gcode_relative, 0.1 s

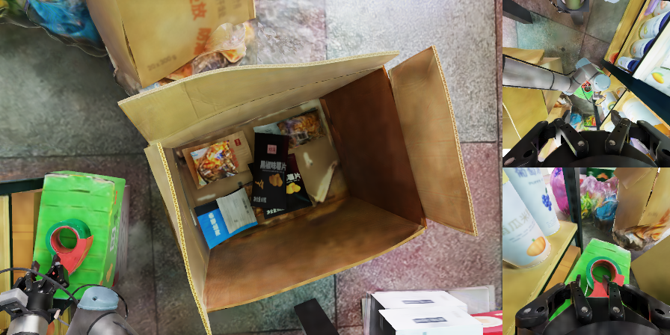R 572 373 388, 58 -4 -81, -7 -100 0, 50. L 373 313 822, 45 2 -89, 0 100 2, 87. Camera 662 -153 1352, -5 -6 -100, -35 -93 8

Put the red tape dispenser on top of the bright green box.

T1 G91 G1 X0.0 Y0.0 Z0.0 A0.0 B0.0 C0.0 S49.7
